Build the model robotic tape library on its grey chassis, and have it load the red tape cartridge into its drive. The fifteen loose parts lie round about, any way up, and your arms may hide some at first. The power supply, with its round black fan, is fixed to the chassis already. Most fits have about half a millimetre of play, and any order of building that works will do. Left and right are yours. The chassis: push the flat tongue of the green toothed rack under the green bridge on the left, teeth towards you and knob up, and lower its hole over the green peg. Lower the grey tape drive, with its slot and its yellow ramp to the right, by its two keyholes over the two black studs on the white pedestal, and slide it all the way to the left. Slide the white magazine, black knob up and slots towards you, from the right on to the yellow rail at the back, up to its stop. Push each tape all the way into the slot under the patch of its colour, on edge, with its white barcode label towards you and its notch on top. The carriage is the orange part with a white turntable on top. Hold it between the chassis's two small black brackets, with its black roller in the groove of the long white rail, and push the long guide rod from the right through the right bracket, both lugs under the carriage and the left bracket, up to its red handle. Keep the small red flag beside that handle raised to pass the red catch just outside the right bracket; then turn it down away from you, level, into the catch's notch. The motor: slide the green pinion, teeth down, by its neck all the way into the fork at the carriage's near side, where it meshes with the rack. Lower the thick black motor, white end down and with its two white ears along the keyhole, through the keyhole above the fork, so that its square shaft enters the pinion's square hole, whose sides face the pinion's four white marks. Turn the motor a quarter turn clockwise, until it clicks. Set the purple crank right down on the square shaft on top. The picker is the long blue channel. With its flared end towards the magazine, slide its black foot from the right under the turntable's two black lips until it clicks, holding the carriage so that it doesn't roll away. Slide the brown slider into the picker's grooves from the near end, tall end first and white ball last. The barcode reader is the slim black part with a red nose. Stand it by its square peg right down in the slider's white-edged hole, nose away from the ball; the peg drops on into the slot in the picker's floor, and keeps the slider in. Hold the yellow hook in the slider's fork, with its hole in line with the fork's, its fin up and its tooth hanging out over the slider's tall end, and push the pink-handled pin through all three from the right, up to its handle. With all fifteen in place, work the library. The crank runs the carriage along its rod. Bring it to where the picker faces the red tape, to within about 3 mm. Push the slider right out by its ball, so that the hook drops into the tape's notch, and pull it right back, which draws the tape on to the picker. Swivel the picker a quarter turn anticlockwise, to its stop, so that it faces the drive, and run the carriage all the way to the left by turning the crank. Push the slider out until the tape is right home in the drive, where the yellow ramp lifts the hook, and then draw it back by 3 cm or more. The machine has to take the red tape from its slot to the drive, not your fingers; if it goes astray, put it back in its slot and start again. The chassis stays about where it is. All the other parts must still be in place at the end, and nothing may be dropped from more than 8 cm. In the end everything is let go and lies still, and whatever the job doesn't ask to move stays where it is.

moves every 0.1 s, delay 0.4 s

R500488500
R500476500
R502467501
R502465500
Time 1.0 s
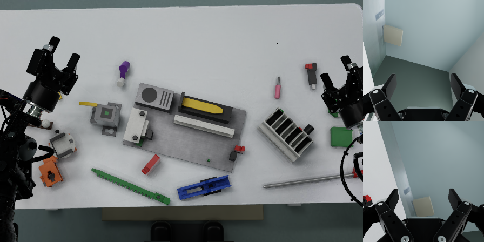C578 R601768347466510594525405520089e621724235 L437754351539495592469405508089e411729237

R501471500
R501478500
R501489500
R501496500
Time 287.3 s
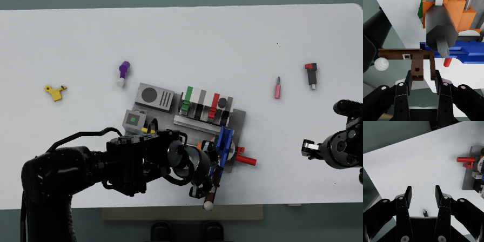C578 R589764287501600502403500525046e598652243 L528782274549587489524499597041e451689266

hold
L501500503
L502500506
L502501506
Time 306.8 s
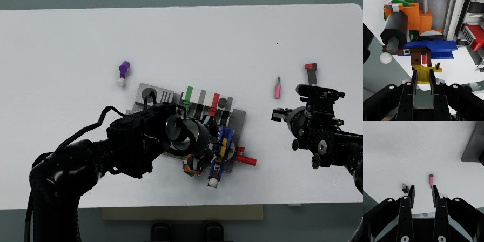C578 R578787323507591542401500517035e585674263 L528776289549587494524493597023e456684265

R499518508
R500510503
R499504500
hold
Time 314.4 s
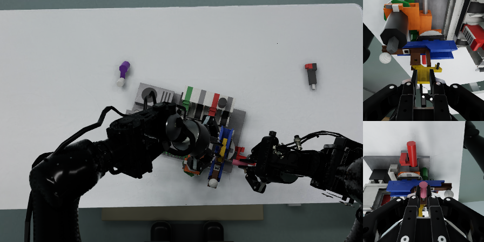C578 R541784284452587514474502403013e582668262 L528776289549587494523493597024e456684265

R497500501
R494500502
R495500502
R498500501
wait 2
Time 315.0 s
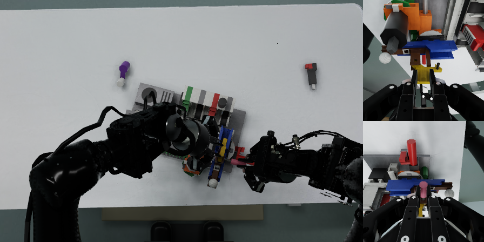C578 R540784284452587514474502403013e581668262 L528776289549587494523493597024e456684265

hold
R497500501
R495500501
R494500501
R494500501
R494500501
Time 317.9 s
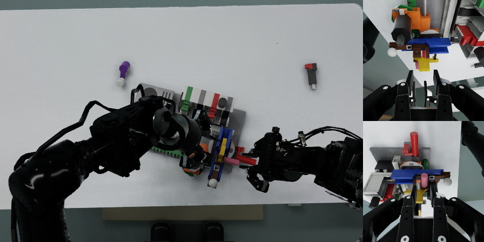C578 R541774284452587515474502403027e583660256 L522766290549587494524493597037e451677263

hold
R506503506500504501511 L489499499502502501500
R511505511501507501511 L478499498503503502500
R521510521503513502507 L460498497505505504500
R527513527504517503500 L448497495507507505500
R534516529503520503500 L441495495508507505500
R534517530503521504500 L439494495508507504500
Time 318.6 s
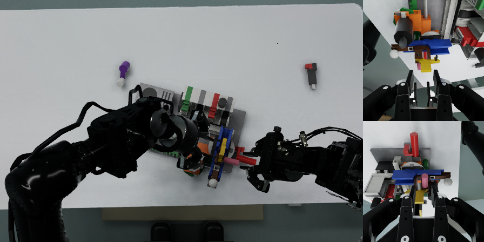C578 R543775286453586517470502405037e585661257 L518766289548588495526492596037e447675261

R535517531504521504500 L438494495508506504500
R536517530504521504500 L439495495508506505500e471482473
R535517530504521503500 L440495494508507505500e474483471
R535518530504521503500 L440494495508507505500
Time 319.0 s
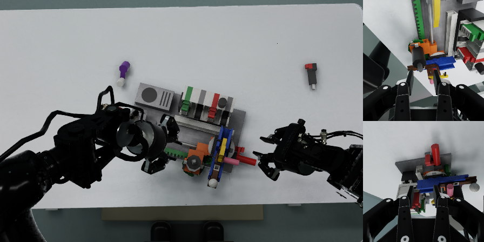C578 R556780299455582534445505416038e592668258 L495765287540592499539484591037e435668255

R534517530504520504500e522527498 L442494495508507504500
R536518529504520503500e521528497 L443494494508506504500
R539518529503522503500 L450495495507505503500e483492472
R537518528503521503500 L457496496506505503500e490492477
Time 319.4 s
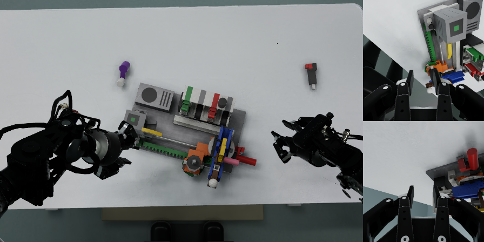C578 R570786312464577552423506437038e600677259 L469764285533594506550477584037e423662244

R534517528504519503500 L465495498505505503500
R532517526503518503500 L472496498504503502500
R528516522503516503500 L478498499503502502500e498496490
R524514519503514502500 L484499499e504493495
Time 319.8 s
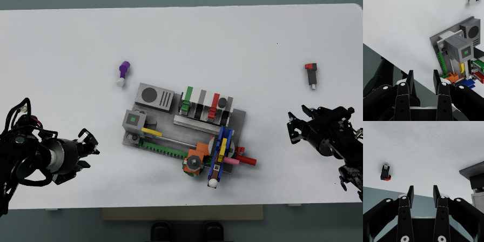C578 R586792325478572565407505463038e605688259 L447763283528595512560473576037e414660233

R518514517501511501500 L491498501
R512514516501508501500 L496499501
R505513514501503501500
R500514510 Le510492504
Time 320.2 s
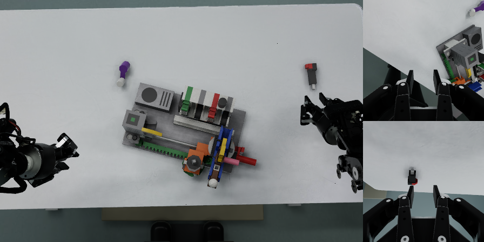C578 R598797335492568573401502487038e606698259 L438762281527595515563471572037e411659228

R499508505 Le510492504
R499504500
hold
hold
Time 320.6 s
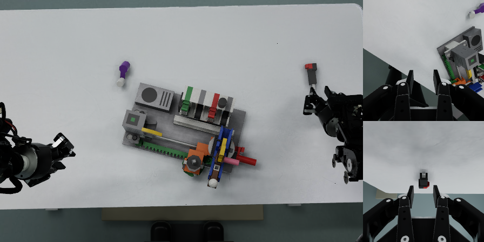C578 R602802341496567574400501493038e604705260 L437762281527595515562470573037e412658228

hold
hold
hold
hold
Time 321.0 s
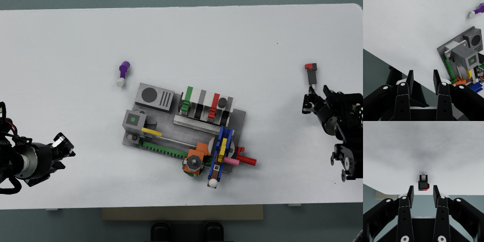C578 R601803341495567574400501493038e604706260 L437762282526595515563471572037e414657229

hold
hold
R499505506
R499509511
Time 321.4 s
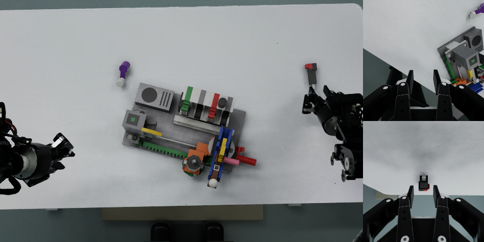C578 R602803341496567574400501493038e603708260 L437762282526595515563471572037e414657229

R498511510
R498510507
R498508506
R499505503
R499504503
R499505504
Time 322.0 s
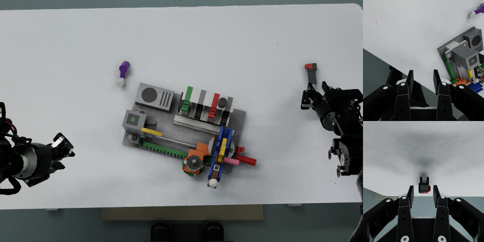C578 R601806345496567574400501493038e601712260 L437762282526595515563471572037e414657229

R499506505
R499506504
R499504503
R499502501500500500462
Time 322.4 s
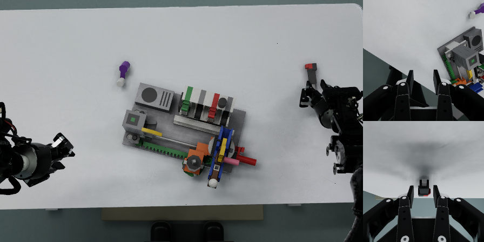C578 R601808347496567574400501493038e599716260 L437762282526595515563471572037e414657229

R499501500500500500462
R500501499500500500476
R500501499500500500483
R500500500500500500483
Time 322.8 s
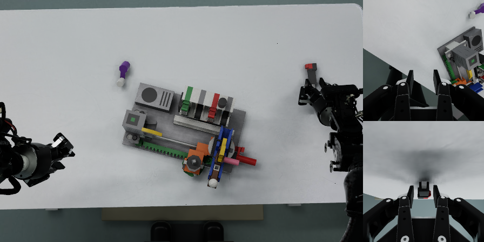C578 R601809349496567574400501493025e597719260 L437762282526595515563471572037e414657229

R500500500499500500483
hold
hold
hold
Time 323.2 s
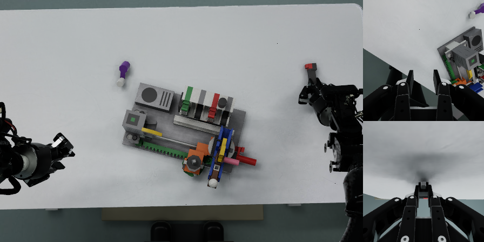C578 R601809349495567574400501493018e597719260 L437762282526595515563471572037e414657229

hold
R500490500
R500480500
R502467502
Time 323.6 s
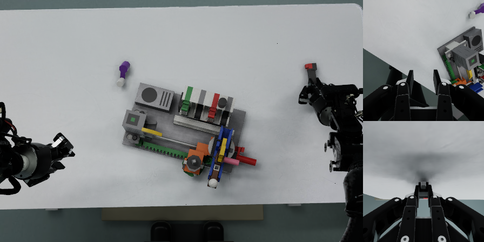C578 R601809349495567574400501493018e598717260 L437762282526595515563471572037e414657229

R503461503
R502474504
R502489504
hold
R502499500
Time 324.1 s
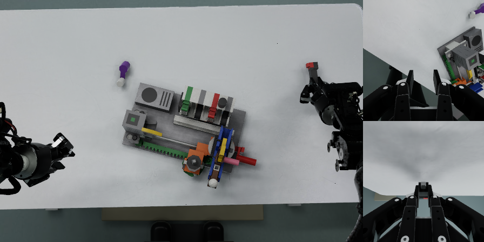C578 R600800348495569573400500493018e600709261 L437762282526595515563471572037e414657229

R502498501
R501499501
hold
hold
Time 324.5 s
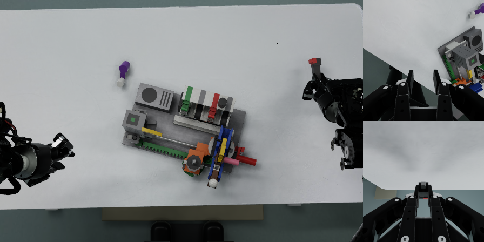C578 R601798348495568573400500493018e602704261 L437762282526595515563471572037e414657229

R495490498500502503490
R489481496500503506490
R479466494499505511490
R472458491498507514490
R466456490498508517490
R464459487497508519490
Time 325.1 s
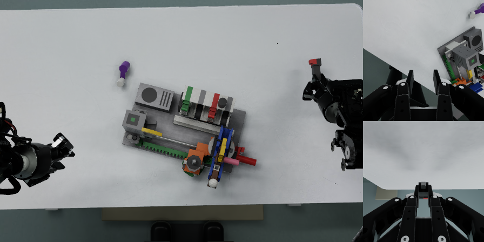C578 R599794347494568573400497495018e603700261 L437762282526595515563471572037e414657229

R462462485496509520490
R462464485496509520490
R461467483495509519490
R461470482494510519490
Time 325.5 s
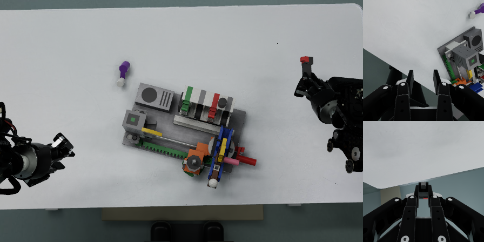C578 R586779342486569571404473507018e608687257 L437762282526595515563471572037e414657229

R459472482494510519490
R459474481493510519490
R459478479491510519490
R459481478491510519490
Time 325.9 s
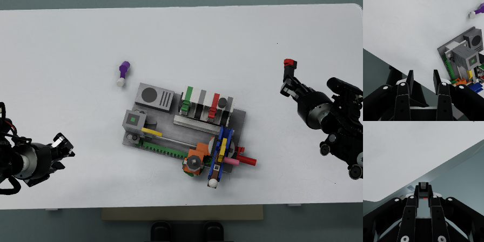C578 R570766335477569569418449524018e612680252 L437762282526595515563471572037e414657229

R459485477490510519490e502506501
R458489475489510518490
R459496473487511517490
R457499471487510517490
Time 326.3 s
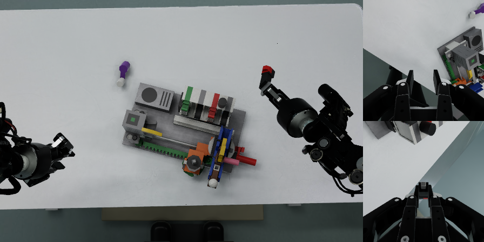C578 R554758327468569565440432542018e613679251 L437762282526595515563471572037e414657229

R457503470486509517490
R458507469485509516490
R458511468485508515490
R458514467484508515490
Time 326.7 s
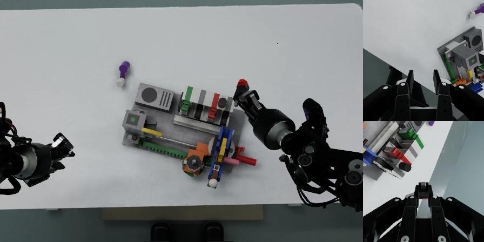C578 R537755317461570560468429562018e611682253 L437762282526595515563471572037e414657229

R460519466483508514490e479519515
R460522465482507513490e477517514
R461522465483505512490
R461524466483505512490
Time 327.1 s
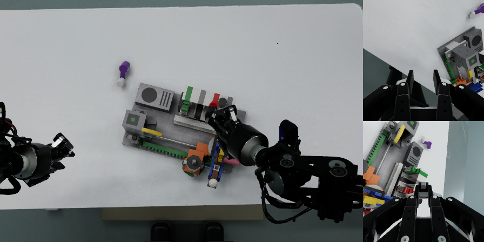C578 R520758305452571551494439579018e606691259 L437762282526595515563471572037e414657229

R464530465482506511490
R464532464481505511490e475523506
R467534464481504509490e475518505
R471533470485503507490
